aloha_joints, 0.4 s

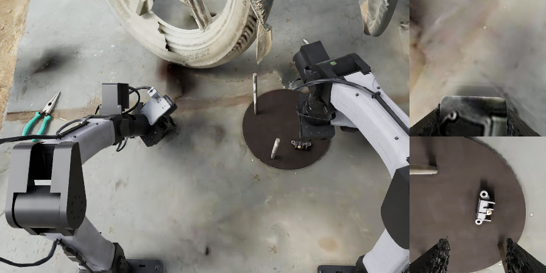R joints 19 106 86 -69 1 107, 330 -166 99, 3 0 -100, -100 -2 -3, 47. L joints 0 105 53 -10 31 44, 386 191 18, 39 -53 -75, -79 -61 2, 44. Camera -2 6 854, 38 9 -92, 3 -100 -8
[0.003, 1.828, 0.920, -0.174, 0.542, 0.764, 0.47, 0.330, 1.845, 1.505, -1.200, 0.010, 1.871, 0.50]

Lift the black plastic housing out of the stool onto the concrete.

[0.003, 1.828, 0.920, -0.174, 0.542, 0.761, 0.00, 0.333, 1.855, 1.513, -1.232, 0.001, 1.883, 0.49]
